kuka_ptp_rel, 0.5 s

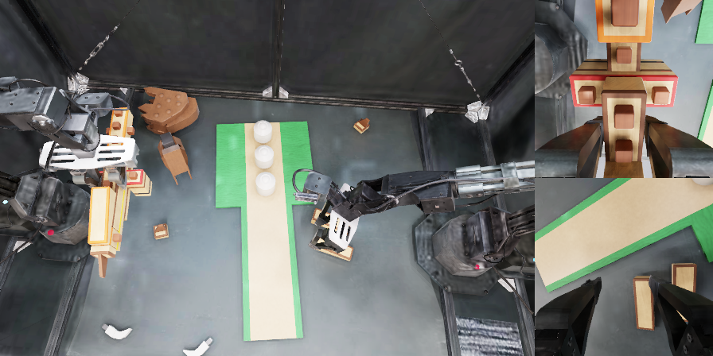R joints -2 -13 45 17 28 4, -13 -116 98, -12 50 -86, 92 -27 -28, 52. L joints 4 -34 27 -1 95 -96, 4 289 247, -3 -3 -100, 14 -99 2, 31. Camera -260 -17 867, 44 2 -90, 8 -100 1

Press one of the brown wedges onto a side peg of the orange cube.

R: PTP_REL {A1 2.06, A2 5.54, A3 -9.64, A4 -9.58, A5 18.36, A6 6.55}
R: GRIP(52.9)
L: PTP_REL {A1 -0.03, A2 -0.30, A3 2.78, A4 0.04, A5 -2.48, A6 0.05}
L: GRIP(0.0)
